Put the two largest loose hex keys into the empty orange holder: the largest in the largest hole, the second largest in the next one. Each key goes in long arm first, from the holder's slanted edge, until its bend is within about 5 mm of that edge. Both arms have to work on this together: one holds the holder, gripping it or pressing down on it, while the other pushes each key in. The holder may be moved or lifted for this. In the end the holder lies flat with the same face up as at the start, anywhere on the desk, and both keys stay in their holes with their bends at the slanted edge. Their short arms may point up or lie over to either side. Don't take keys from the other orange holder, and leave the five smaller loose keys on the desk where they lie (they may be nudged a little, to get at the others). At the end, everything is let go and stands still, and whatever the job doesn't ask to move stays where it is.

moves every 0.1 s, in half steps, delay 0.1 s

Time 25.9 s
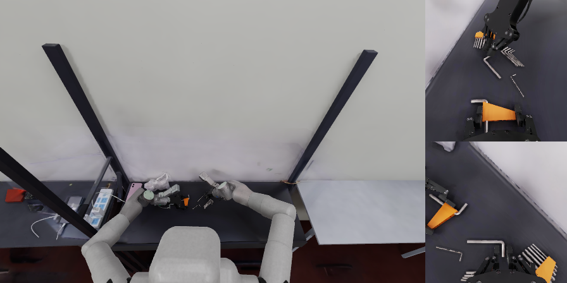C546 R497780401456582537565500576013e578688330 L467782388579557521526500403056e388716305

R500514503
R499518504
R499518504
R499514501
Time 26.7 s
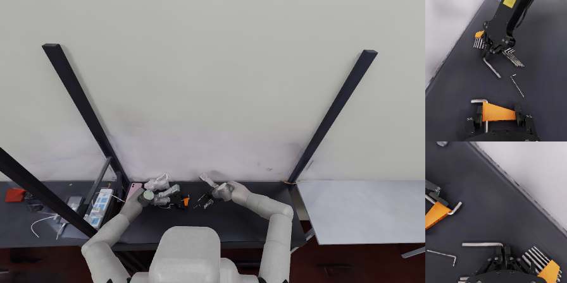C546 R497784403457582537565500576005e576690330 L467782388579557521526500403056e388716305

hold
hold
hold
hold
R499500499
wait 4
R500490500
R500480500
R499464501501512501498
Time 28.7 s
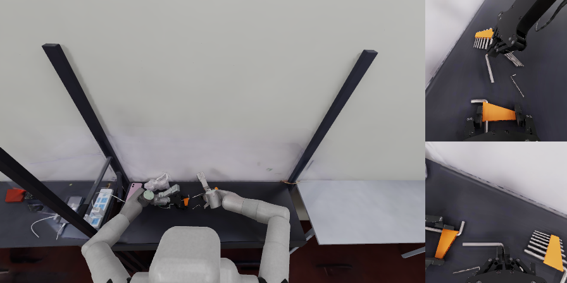C546 R492776398477581553591499541004e574696329 L467782388579557521526500403056e388716305

R484518488499516501498
R488516495500514500498
R488514495500512500498
R491514495499512501498
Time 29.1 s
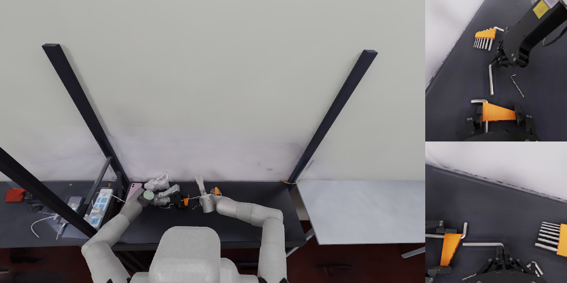C546 R489780395483582555596500529004e569702329 L467782388579557521526500403056e388716305

R494508497499508501498
R496508499
R494510500
R494510500
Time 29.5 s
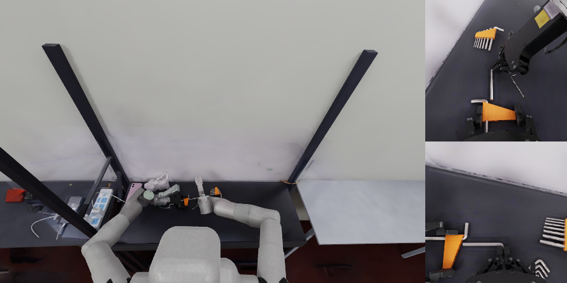C546 R487782395485582555597500525004e567704329 L467782388579557521526500403056e388716305

R497504500
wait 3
R500502500
R494504497500498500498
R493504496
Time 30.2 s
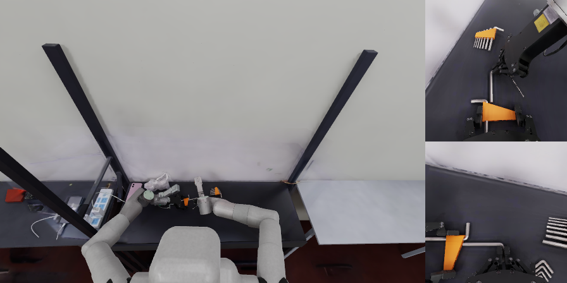C546 R486783394485582555597501525004e566704329 L467782388579557521526500403056e388716305

R493502496
R494502497
R494502497
R494502497
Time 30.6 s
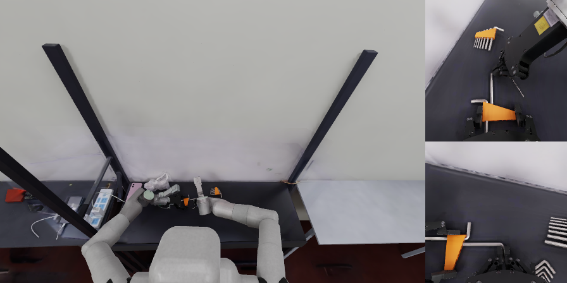C546 R486783394485582556597500525004e566704329 L467782388579557521526500403056e388716305

R494502497
R494502497
R494502497
R494502497
R494502497
R494502497
R494502497
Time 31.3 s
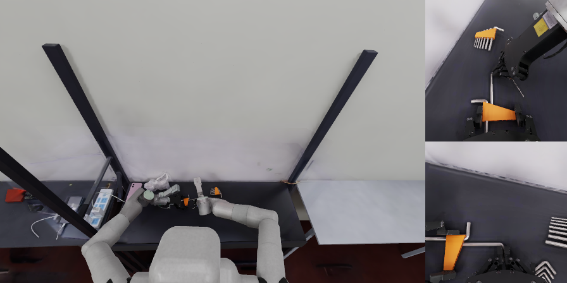C546 R486784394486582556597500525004e565705329 L467782388579557521526500403056e388716305

R493500499
R491498498
R490498496
R488498495
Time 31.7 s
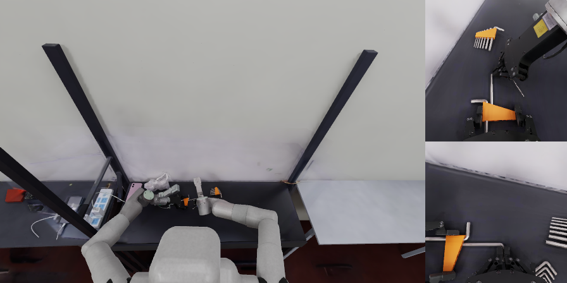C546 R486784394486582556597500525003e565705329 L467782388579557521526500403056e388716305

R488498495
R490498496
R490498496
R491498495
R491498495
R491498495
R491498495
R491498495
R491498495
R490498496
R491498495
R491498495
R491498495
R496496496
R501494499
R506492500
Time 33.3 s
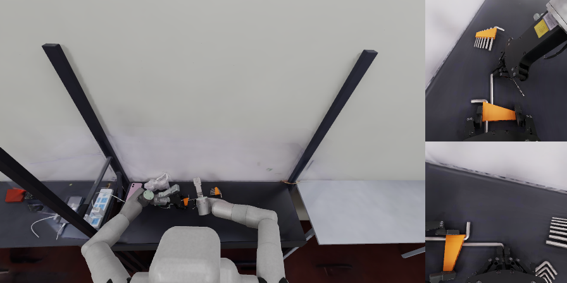C546 R486784394486582556597500525004e565705329 L466782388579557521526500403056e388716305

R509492502
R509494505
R506494505
R506494505
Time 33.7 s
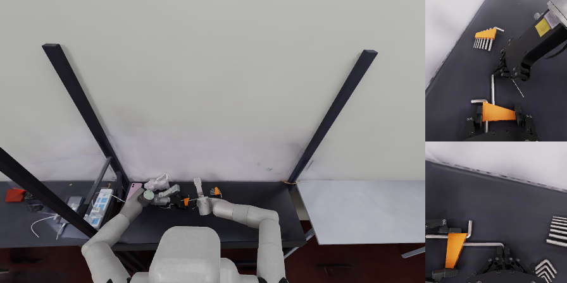C546 R486783393484582555596501526004e566704329 L467782388579557521526500403056e388716305

R506494505
R506494505
R506496505
R506496505
R506496505
R506496505
R504496504
R503498503
R503498503
R504498504
R504498504
R503498503
R503498503
R503498503
R504498504
R504498504
R503498503
R501496501
R500496500
R497496500
R494498500
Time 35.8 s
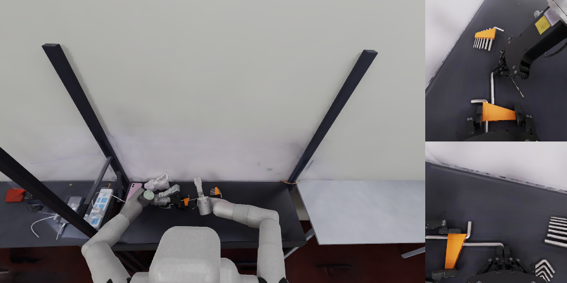C546 R486783394485582555597500526004e566704329 L467782388579557521526500403056e388716305

R494498500
R494500500
R496500499
hold
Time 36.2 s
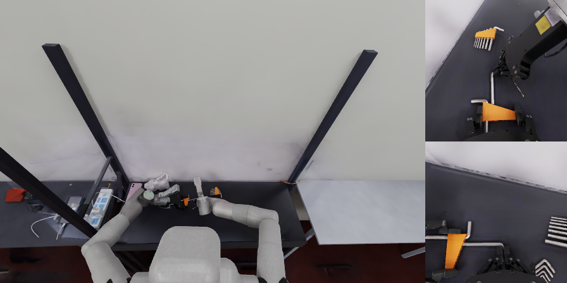C546 R486783394485582555597500526004e566704329 L467782388579557521526500403056e388716305

R496500499
R496502499
R496502499
R496502499
R496502499
R496502499
R496502499
R496502499
R496502499
hold
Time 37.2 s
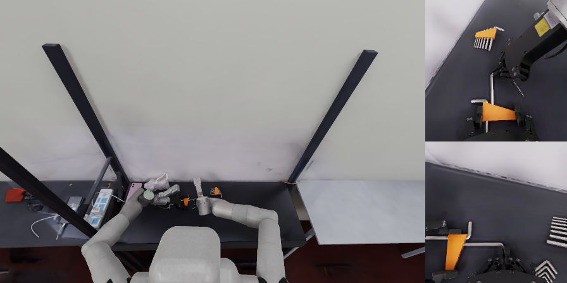C546 R485783394485582555597501526004e565705329 L467782388579557521526500403056e388716305

R504502501
R506502503
R506502503
R504500501
R501498501
R500498500
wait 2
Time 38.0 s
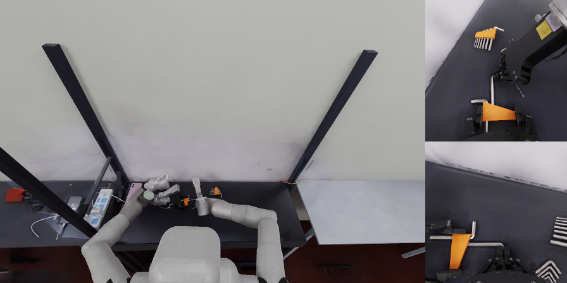C546 R484783393484582555596501526004e564705329 L467782388579557521526500403056e388716305

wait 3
R493500499
R483500495
R467500491
R460500490
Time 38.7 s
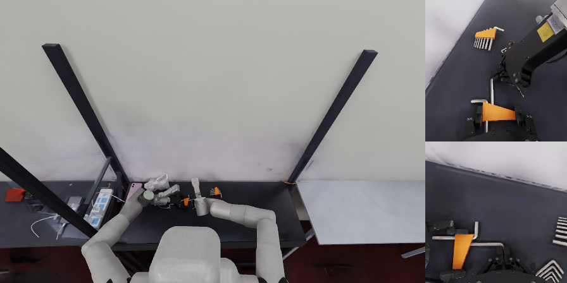C546 R482783393485582555597500526004e562705329 L467782388579557521526500403056e388716305

R458500489
R460500488
R468500490
R477500492
